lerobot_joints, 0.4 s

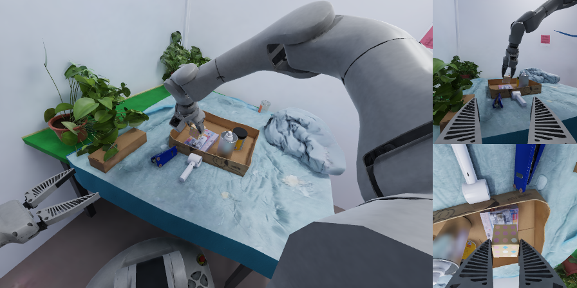R joints 39 -21 -138 -89 3 -33 54, 543 -247 161, 44 -37 -81, 77 62 14, 56. L joints 87 71 34 -93 -59 -47 -35, 285 158 169, 57 -82 0, -82 -57 0, 110. Base. Head -24 41. Camera -110 0 632, 68 -40 -61, -35 -91 20
{"right_j1.pos": 39.0, "right_j2.pos": -21.4, "right_j3.pos": -137.8, "right_j4.pos": -88.8, "right_j5.pos": 3.3, "right_j6.pos": -33.4, "right_j7.pos": 54.4, "right_grip.pos": 47, "left_j1.pos": 86.9, "left_j2.pos": 70.9, "left_j3.pos": 34.0, "left_j4.pos": -93.0, "left_j5.pos": -58.8, "left_j6.pos": -46.9, "left_j7.pos": -35.2, "left_grip.pos": 91, "forward.pos": 0.0, "left.pos": 0.0, "turn_left.pos": 0.0, "pan.pos": -24.1, "tilt.pos": 41.1}

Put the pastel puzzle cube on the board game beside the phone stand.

{"right_j1.pos": 35.6, "right_j2.pos": -20.7, "right_j3.pos": -139.3, "right_j4.pos": -75.4, "right_j5.pos": 1.6, "right_j6.pos": -22.8, "right_j7.pos": 53.7, "right_grip.pos": 42, "left_j1.pos": 86.9, "left_j2.pos": 70.9, "left_j3.pos": 34.0, "left_j4.pos": -93.0, "left_j5.pos": -58.8, "left_j6.pos": -46.9, "left_j7.pos": -35.2, "left_grip.pos": 91, "forward.pos": 0.0, "left.pos": 0.0, "turn_left.pos": 0.0, "pan.pos": -24.1, "tilt.pos": 41.0}
